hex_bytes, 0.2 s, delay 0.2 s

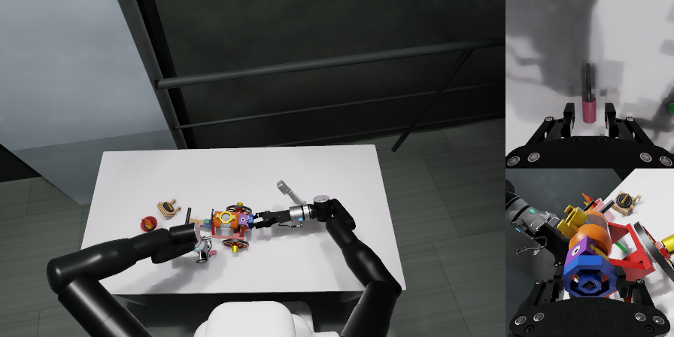R 1 1152 378, -98 16 -11, 4 71 70, 54. L -174 1230 285, 13 99 3, -16 -1 99, 30. Camera 1277, 0 89 46, 100 0 0

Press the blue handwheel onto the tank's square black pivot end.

8008008008008008006D77FC8058628008008008CD
